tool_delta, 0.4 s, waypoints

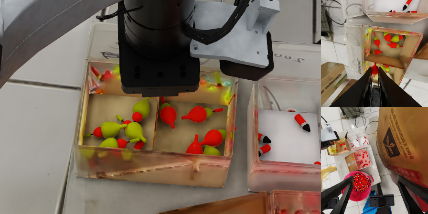R 253 397 213, 15 89 43, 95 -1 -31, 98. L 33 614 478, 4 98 21, 5 21 -98, 16. Camera 703, 5 81 58, 100 -6 0

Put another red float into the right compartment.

R500500500 L539521523490489475496
